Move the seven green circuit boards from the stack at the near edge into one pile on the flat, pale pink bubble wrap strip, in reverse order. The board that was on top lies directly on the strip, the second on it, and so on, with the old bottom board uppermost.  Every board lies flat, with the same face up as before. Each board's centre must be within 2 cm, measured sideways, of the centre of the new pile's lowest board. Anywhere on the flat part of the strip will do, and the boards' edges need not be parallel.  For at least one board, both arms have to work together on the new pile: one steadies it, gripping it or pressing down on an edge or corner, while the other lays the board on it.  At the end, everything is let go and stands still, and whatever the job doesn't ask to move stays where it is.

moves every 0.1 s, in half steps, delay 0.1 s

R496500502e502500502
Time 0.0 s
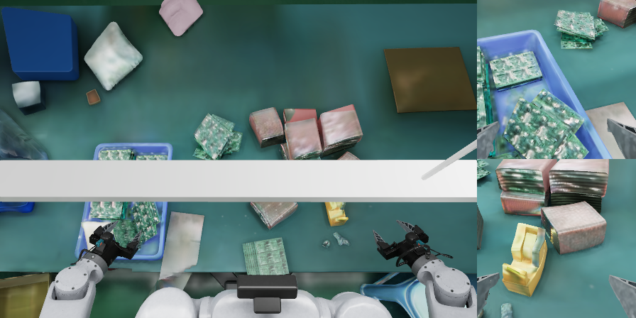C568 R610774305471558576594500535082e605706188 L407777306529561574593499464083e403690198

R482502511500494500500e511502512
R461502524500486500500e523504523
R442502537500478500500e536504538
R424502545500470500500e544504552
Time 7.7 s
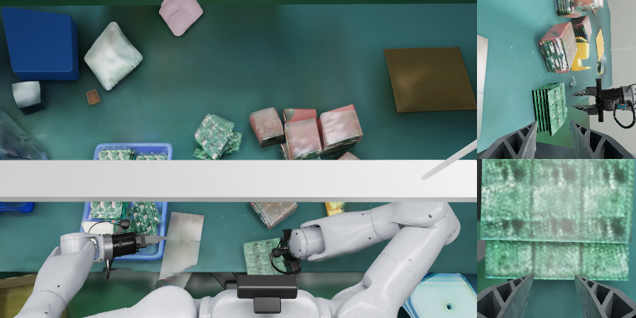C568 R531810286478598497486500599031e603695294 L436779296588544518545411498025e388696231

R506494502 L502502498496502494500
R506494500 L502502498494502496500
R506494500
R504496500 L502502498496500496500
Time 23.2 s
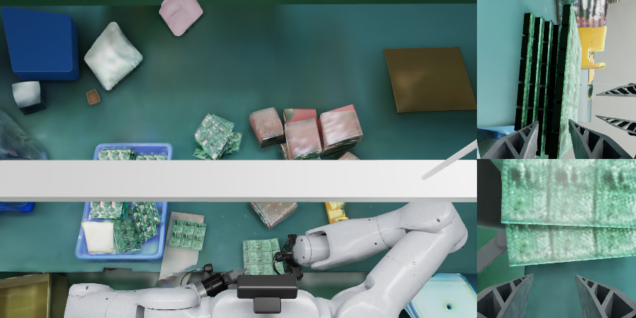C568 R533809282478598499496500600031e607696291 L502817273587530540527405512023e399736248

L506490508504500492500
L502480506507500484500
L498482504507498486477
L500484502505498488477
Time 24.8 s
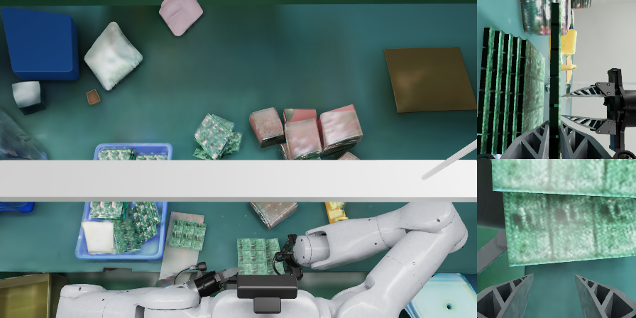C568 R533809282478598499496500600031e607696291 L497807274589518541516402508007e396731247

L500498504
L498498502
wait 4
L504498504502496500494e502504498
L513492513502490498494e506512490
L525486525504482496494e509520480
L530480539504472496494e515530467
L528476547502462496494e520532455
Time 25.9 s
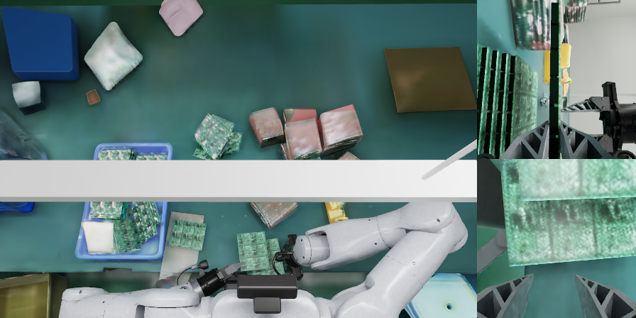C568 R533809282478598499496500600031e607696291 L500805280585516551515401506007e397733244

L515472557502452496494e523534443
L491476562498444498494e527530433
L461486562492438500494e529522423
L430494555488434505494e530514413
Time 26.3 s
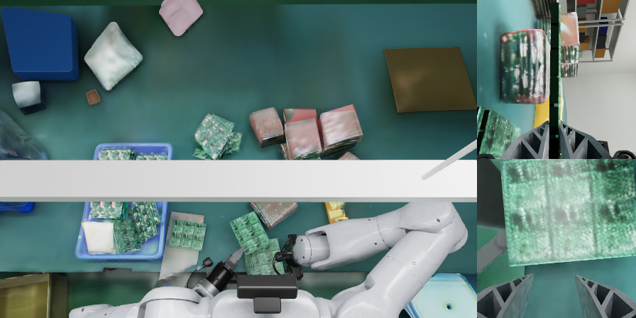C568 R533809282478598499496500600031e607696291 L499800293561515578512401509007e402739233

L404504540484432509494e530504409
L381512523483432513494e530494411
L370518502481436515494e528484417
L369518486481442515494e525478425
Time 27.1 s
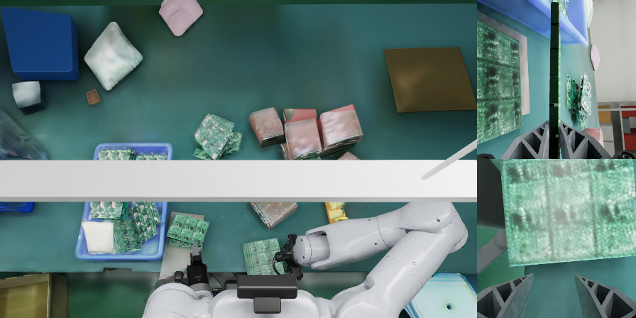C568 R533809282478598499496500600031e607696291 L456804298484536592511408538007e411736205

L498502496
hold
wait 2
R502508506500498502500 L502508500
R502516510500494502500 L500518500
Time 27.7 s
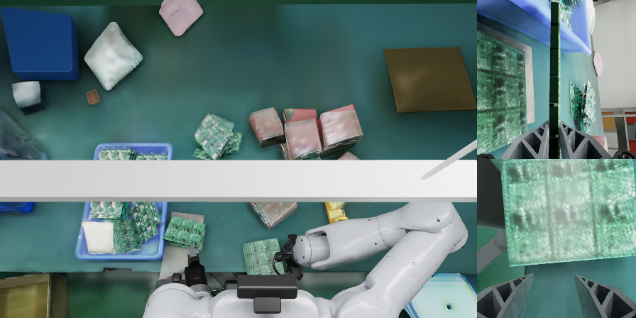C568 R533809282478597499495500600031e607696291 L455804297482537591511409539007e412736203

R505522514498494500500 L500522500e529508475
R503522514498492498500 L500522500e537508468
R505520514500492498500 L494526496
R503520512500492500500 L496526498
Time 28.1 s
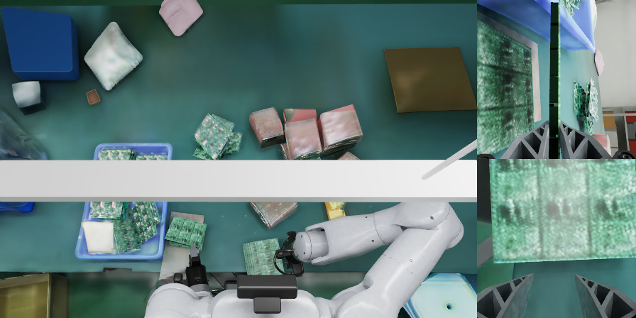C568 R534813284478597498491500600031e605696293 L455808297482537591511409539007e417737199

R504522510500492500500 L498522500e531508479
R505522512500492500500 L500522502e537508474
R498516504 L496522496
R492510500 L498516496
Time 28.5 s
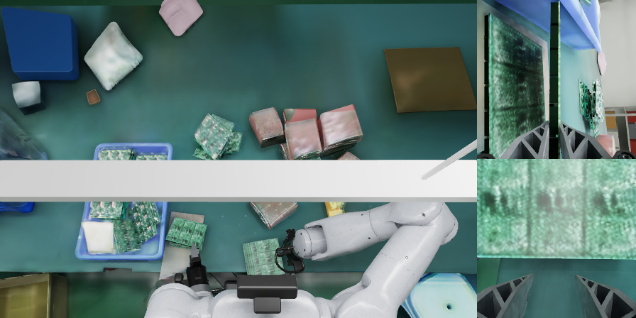C568 R535817286477597497486500599031e603697295 L455812297482537591511409539007e421739196

R482506497 L498518498489496488518
R478504497 L496524498479494477518e505488486
R476502497 L496522496477494473513e503482484
R476500497 L492520494477492475500
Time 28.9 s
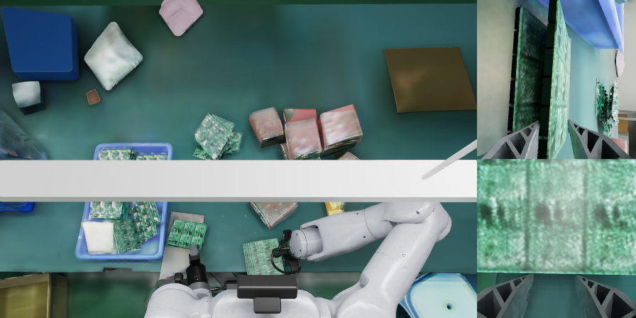C568 R532818286478597497485500599031e600699297 L455817296484548586500413549022e423738195

R474500497 L496514498487496487500
R474502495 L498506502
R474502495 L502506492
R474502495 L503502486
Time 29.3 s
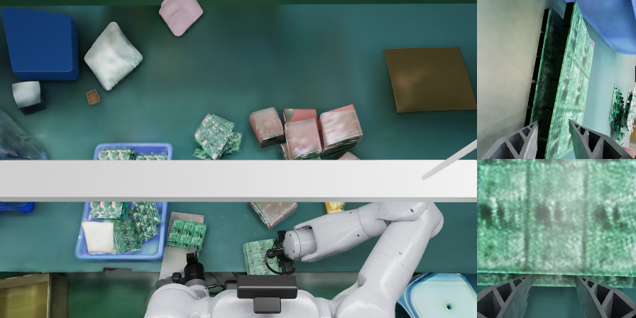C568 R527818286478597497485500599031e597701299 L454820296486556582491417555023e422736194

R472500495 L505502480
R474500495 L505504478
R490496498 L505502480
R508492502 L505502480e513490483
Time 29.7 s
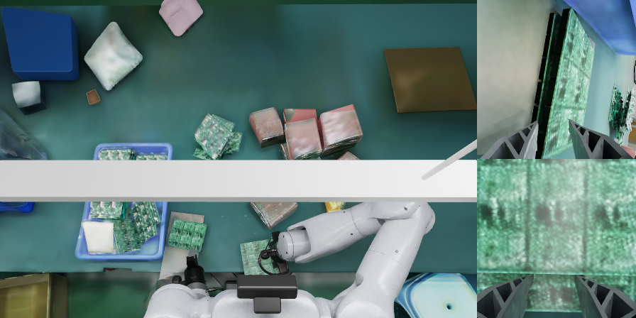C568 R522818285478597497485500599031e595703300 L454819293486556582491417555023e423735193

R510492502 L505502486e513494485
R512490501 L501498486
R516488501 L503492486
R518486503 L503486486
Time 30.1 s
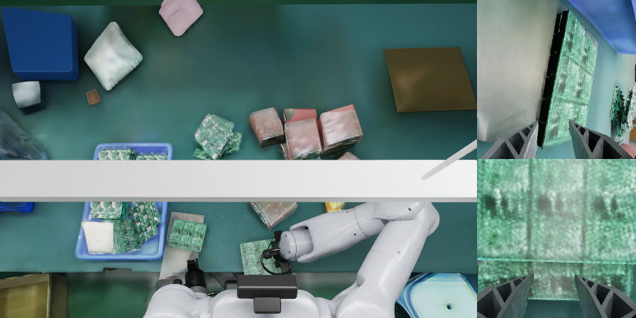C568 R525816285478597497485500599031e597701299 L455819290486556582491417555023e424733190

R518486503 L502482490
R518486503 L502480492
R520486503 L502480492
R518486505 L502482492
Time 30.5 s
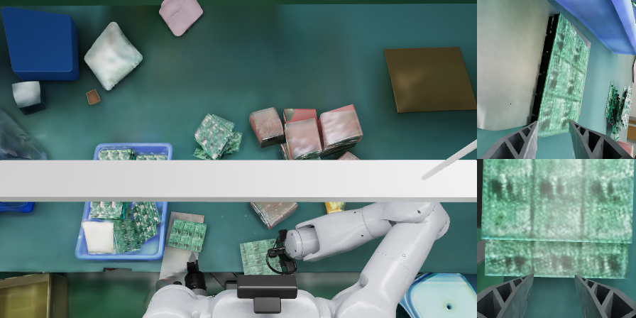C568 R528814286478597497485500599031e600698297 L455816288486556582491417555023e423731189

R518484505 L500482492
R510490504 L500490494e506490490
R504496500 Le508496492
hold
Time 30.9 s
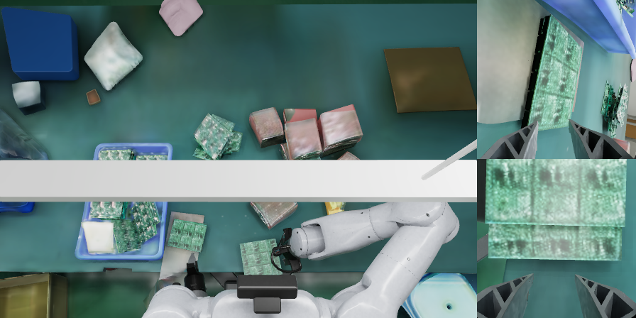C568 R532811286478597497485500599031e602694295 L455812287487556582491417555023e423728188

hold
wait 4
L516500507502506498500e496506506
L555494524510520494500e483520523
L608484539517540487500e464534550
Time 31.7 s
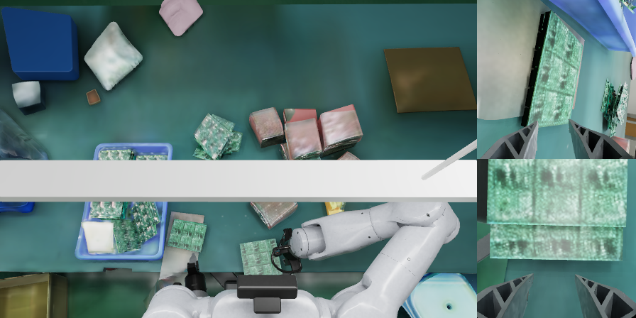C568 R532811286478597497485500599031e603694295 L458812288490555583492416554023e422729189

L646476540525560485500e447544576
L661470523527574485500e436542597
L652478493526582489500e431532613
L622490461524584495500e431516623
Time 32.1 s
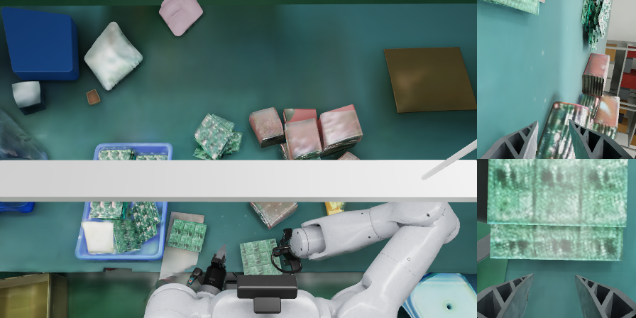C568 R532811286478597497485500599031e603694295 L484808294527542587501410543023e413735201

L579510434520584503500e435496621
L531528423514578509500e441476613
L485540427507566514500e450462596
L457542438503552516500e459456576
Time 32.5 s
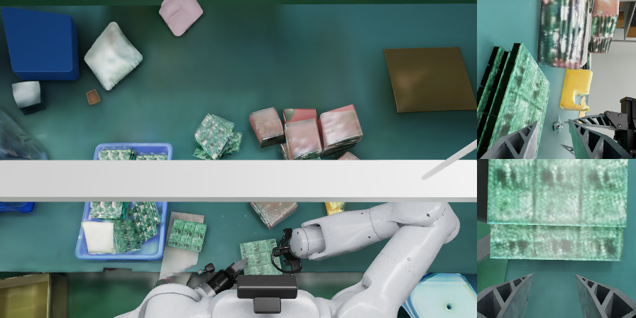C568 R532811286478597497485500599031e603694295 L503808281573530561519405524023e401736225

L448534456501536514500e472460553
L461522476500522510500e483474531
L480510491500510506500e493488512
L494502498
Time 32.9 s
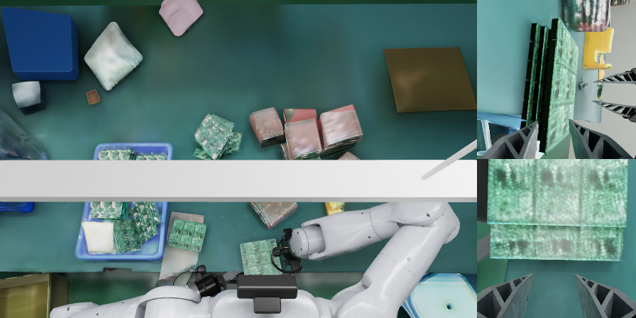C568 R532811286478597497485500599031e603694295 L495815271584537539534407516023e395728236

hold
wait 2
L502508504
L508516506
L512518509
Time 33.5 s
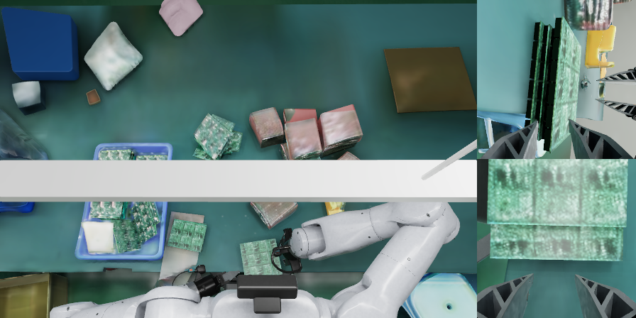C568 R532811286478597497485500599031e603694295 L495816271584538538535407516023e395729236

L514516509
L516510509
L519504511
L521500511
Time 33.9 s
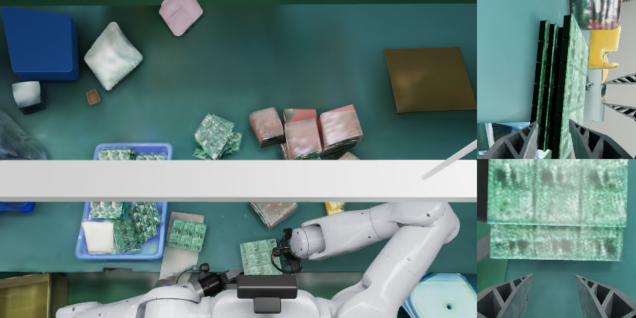C568 R532811286478597497485500599031e603694295 L498819273584538538535408516023e397732236

L521500511
L516498507
L512498505
L510498508
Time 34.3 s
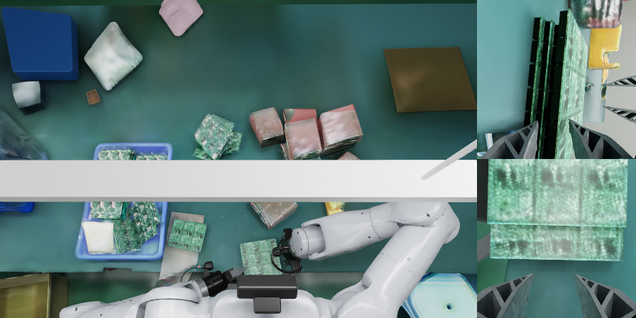C568 R532811286478597497485500599031e603694295 L501819274584538538535408516023e398734236

L508490506506500492500
L504482504507500484500
L500486502507500482500
L500486502507500482500
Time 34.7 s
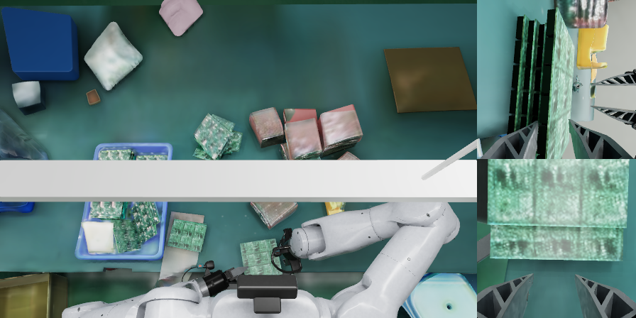C568 R532811286478597497485500599031e603694295 L502816275587530539527405512023e399736236

L500486502507500484477
L500484502507500486477
L500486502506500492490
L500486502502500498494
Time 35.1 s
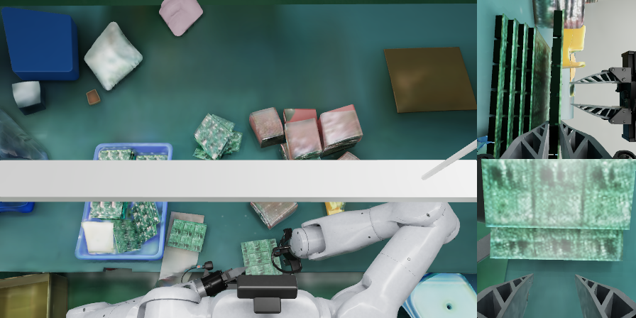C568 R532811286478597497485500599031e603694295 L502813275590519540517402508007e400738235

L500490502500500500494
L500496502500500500494
hold
hold
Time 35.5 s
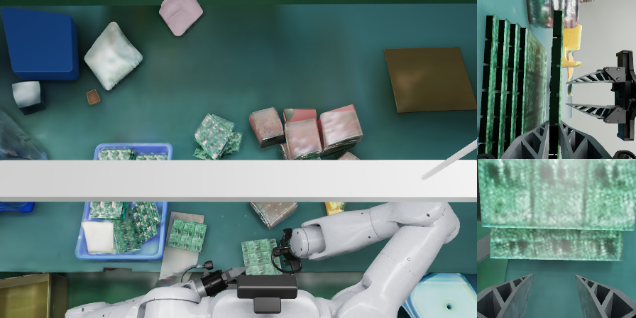C568 R532811286478597497485500599031e603694295 L503811275590518539516402507007e400738235

L498496508500494498494e500500498
L497486526502484496494e504504492
L494474548504470492494e507506484
L485466569504456490494e509510476
L467466578502444492494e513510469
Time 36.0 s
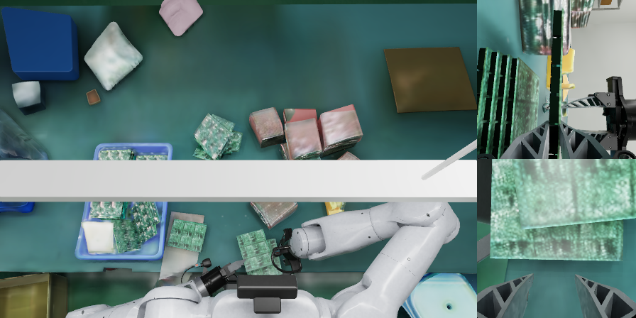C568 R532811286478597497485500599031e603694295 L501808283583514554512401508007e401738233

L448470580500436494494e514510463
L427478571498430496494e516510459
L406490558494428500494e518508457
L396502537488430505494e518504455
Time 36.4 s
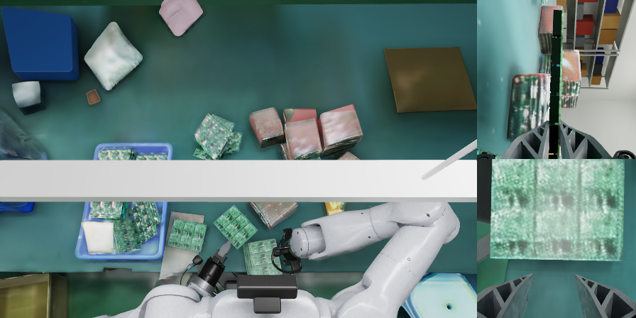C568 R532811286478597497485500599031e603694295 L487803300548513587505401512007e403740226

L389510517486432509494e518502455
L394516495482438511494e518500457
L405520480481448513494e516498461
L421518473482458511494e513496467
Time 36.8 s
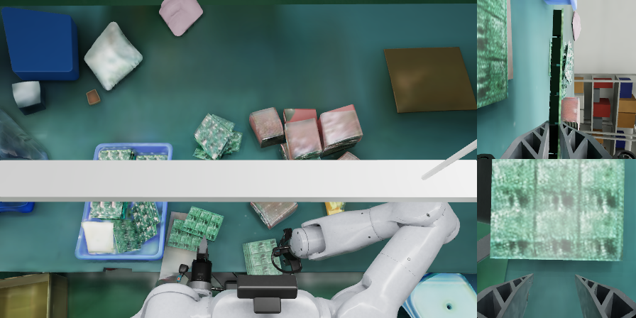C568 R532811286478597497485500599031e603694295 L466806303506524597504403523007e406740219

L441514475486468509494e511496475
L467508481492482506494e507498484
L488500493498494502494e502498494
hold
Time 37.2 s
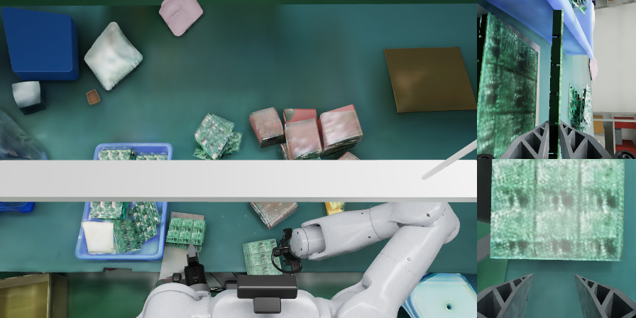C568 R532811286478597497485500599031e603694295 L453809298482533593504406534007e408740213

hold
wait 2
R500508502 L500506500
R502516502 L500514500
R504522502 L500518500
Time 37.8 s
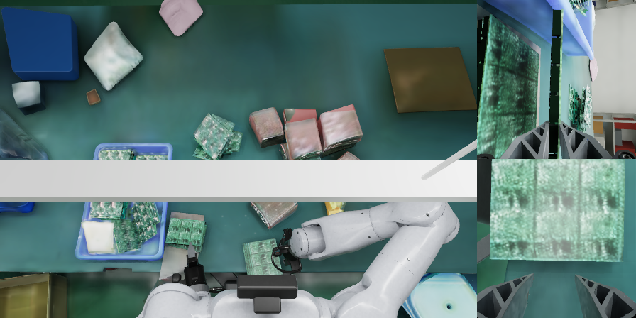C568 R532812286477597497485500599031e602695295 L453810298481533593503406534007e409740213

R504522500 L500516502
R504522500 L500514502e517506483
R504522502 L502512500e519506479
R504522502 L496514496492498496518
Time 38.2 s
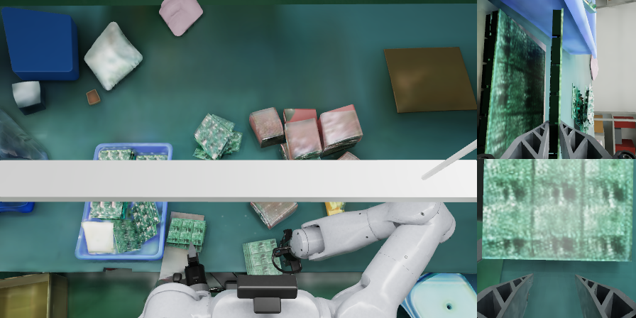C568 R532815286477597497485500599031e602697296 L453812299482532593504406533007e410741212

R504520502 L498514496486498493518
R498516500 L500508500486498491513
R494512500 L500506500484498491500
R484506499 L498506500484498491500e492486494
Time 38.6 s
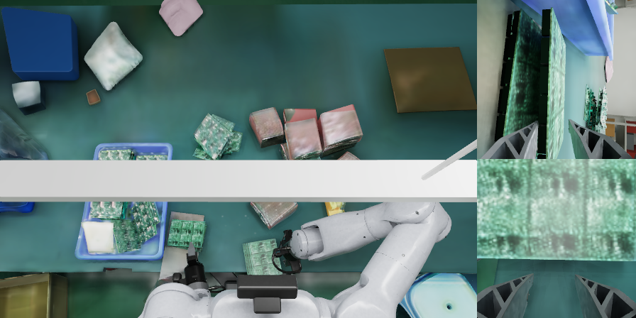C568 R532819286477597497485500599031e600700297 L453815298482542589498410543023e409740212

R478502499 L498506500486498491500e496486490
R476502499 L498508498484496491500
R476502497 L500508498484498491500
R476502497 L498506502492500496500
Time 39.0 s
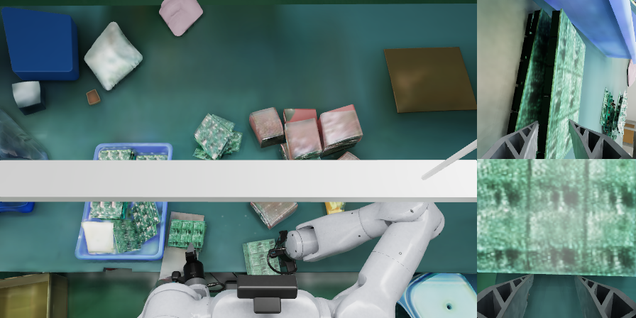C568 R528819286477597497485500599031e598702298 L453817297484554582491416554023e408737211

R474502497 L498506504e509502486
R474502497 L502506494e515502477
R474502497 L499504482
R476502497 L503502480
